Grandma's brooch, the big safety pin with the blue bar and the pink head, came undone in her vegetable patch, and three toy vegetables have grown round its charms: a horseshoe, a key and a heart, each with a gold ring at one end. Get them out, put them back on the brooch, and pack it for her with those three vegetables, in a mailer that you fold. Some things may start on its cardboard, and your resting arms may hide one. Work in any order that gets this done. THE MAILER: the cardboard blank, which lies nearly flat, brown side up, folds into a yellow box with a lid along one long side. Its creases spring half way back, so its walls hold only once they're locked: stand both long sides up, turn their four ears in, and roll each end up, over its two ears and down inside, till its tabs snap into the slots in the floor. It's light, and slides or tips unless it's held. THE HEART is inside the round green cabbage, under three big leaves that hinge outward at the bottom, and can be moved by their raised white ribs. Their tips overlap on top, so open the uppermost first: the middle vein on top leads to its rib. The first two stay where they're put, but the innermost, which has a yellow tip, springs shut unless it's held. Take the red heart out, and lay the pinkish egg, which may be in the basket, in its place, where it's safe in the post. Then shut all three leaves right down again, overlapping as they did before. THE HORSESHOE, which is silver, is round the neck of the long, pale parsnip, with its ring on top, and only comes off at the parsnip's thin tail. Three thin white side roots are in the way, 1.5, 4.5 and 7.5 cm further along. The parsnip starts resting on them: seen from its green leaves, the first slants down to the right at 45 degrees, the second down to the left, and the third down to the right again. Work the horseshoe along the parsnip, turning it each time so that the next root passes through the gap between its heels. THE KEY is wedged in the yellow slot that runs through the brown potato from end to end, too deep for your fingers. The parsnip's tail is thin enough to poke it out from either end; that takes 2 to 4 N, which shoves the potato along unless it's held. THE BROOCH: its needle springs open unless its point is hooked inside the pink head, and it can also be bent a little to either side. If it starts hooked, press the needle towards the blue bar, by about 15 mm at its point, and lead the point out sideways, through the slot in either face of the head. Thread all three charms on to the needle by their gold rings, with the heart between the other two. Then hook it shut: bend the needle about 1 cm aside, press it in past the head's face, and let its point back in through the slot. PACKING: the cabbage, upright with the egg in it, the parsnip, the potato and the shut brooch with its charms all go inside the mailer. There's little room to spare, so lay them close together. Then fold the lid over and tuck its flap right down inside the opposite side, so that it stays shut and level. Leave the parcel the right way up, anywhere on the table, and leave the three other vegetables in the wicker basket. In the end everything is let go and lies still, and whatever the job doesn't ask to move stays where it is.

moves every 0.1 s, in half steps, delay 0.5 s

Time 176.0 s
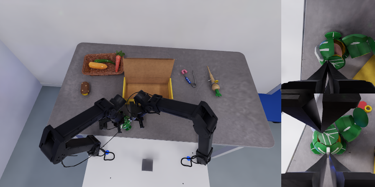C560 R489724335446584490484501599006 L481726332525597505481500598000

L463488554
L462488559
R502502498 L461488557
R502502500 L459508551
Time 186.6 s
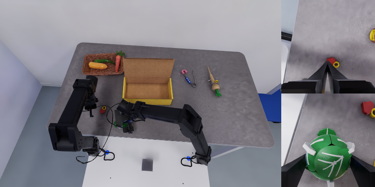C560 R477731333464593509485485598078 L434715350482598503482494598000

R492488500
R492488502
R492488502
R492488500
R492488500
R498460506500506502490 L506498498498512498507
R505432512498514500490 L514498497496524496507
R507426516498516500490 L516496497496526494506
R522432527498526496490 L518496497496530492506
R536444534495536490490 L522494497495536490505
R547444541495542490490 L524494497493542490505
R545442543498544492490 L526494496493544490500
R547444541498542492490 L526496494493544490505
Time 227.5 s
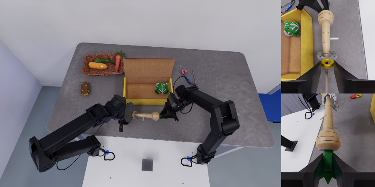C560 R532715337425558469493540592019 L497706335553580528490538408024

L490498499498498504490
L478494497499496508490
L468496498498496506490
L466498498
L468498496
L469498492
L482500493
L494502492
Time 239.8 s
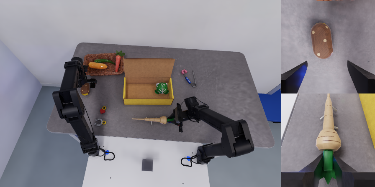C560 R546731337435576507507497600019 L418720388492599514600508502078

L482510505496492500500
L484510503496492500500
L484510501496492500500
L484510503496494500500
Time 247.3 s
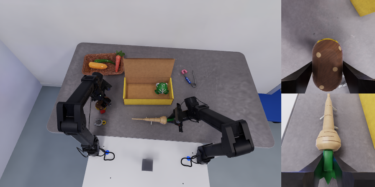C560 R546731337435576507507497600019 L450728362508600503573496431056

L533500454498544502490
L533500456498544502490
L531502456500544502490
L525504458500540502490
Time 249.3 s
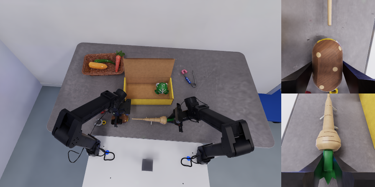C560 R546731337435576507507497600019 L476734339513599496496497400056

L492500497
L490500497
L490498497
L490498497
L490498497
L490498497
L492498497
L492500499
L492500499
L492500500
R494500498 L492500500
R488502499 L492498499
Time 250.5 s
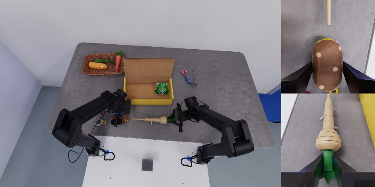C560 R546731337435576507507497600019 L476734339513599496495496400056

R488502501 L492498499
R490504503500502498490 L492500500
R488506501 L492500500
R490504501500500496490 L492498500
R494504500 L492498500
L492500499
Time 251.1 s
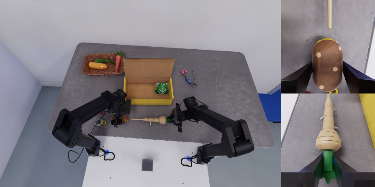C560 R544731337435576507507497600019 L476734339513599496495496400056

L492500499
L492500499
L492500499
L492500499
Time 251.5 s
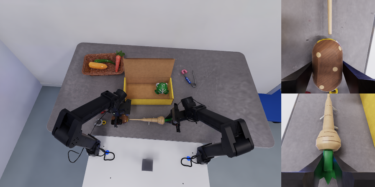C560 R542731337436576507506497600019 L476734339513599496495496400056

L492500499
L492500499
L496500498
hold
hold
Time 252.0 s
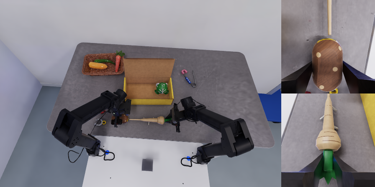C560 R542732337436577507506497600019 L476734339513599496495496400056

R492500502
R484500503
R478500505
R476500507
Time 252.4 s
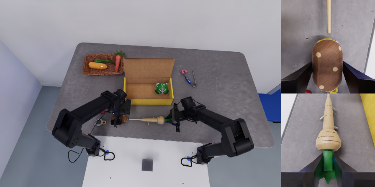C560 R542732337436577507507497600019 L475734339511599496495497400056

R466500506
R456498505
R450498505
R448498507
R446498507 L506500502
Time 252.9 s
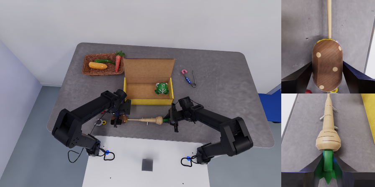C560 R539732337437577506506497600019 L475734338511599496495497400056

R446498505 L508498501
R468498504 L506498502
R488500503 L506498502
R526498502 L506498502
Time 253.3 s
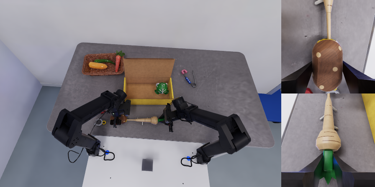C560 R531732337437577506506497600019 L474734338509600496495496400056

R556498501 L506498502
R548500499
R544498495
R548498495
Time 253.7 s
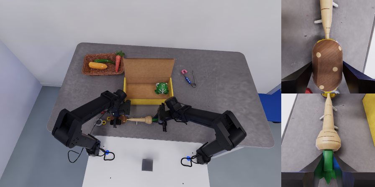C560 R524732338437577506506497600019 L474734338509600496495496400056

R550498493
R528498492
R522498493
R522496495
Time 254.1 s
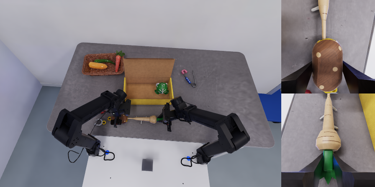C560 R531732338437577508508497600019 L475734338511599496495496400056

R524498495
R518496493
R514496493
R514496493
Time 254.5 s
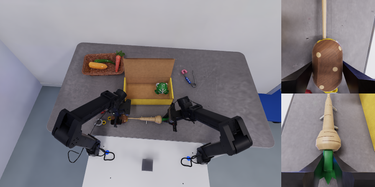C560 R539732338437578508508497600019 L475734339511599496495496400056

R514496493
R514496493
R510496493
R502496494
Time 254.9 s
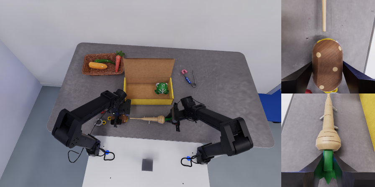C560 R543732338438578508508496600019 L475734339511599496496496400056

R498496494
R498496494
R498496494
R498496494
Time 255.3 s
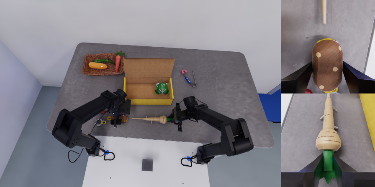C560 R546732338438578508508496600019 L475734339511599496496496400056

R498496496
R498496496
R498496496
R498498496
R498498496
R498498496
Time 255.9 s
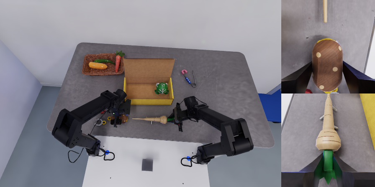C560 R546732338438578508507496600019 L475734339511599496496496400056

R498498498
R498498498
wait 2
L494492500500486506490
L490484501499472512490
R498470504 L488482499499468512490
R497440510496502498490 L488484497499468512490
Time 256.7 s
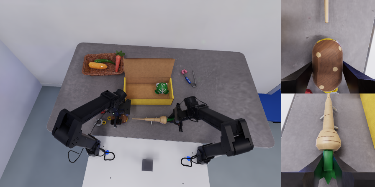C560 R546732338437577507507497600019 L475734339511599496496496400056

R495422514 L488486497499470512490
R493430518492502497490 L490484499501472510490
R494436524490502495490 L490486499501472510490
R492438533490502495490 L490486499501472512490
R497466518494502494490 L492490500502482508490
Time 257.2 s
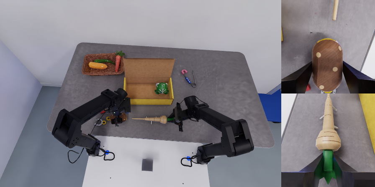C560 R546729338437577507507497600019 L473731339505600497510496401056

R496476526494502494490 L496496498502460504490
R491472545492502493490 L498500500502436502490
R486462561494504494490 L498500500502420502490
R486480561492504493490 L498500500502416502490
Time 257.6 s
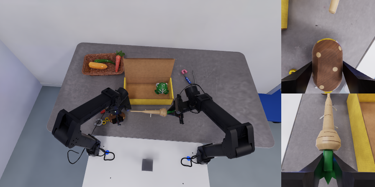C560 R544714344437577505507499600019 L471728339500600497528498404056

R486498565490504493490 L500500500504414502490
R486506569492502493490 L500500500504414502490
R493504543496502494490 L500500500502444502490
R491508543496502492490 L500500500502444502490
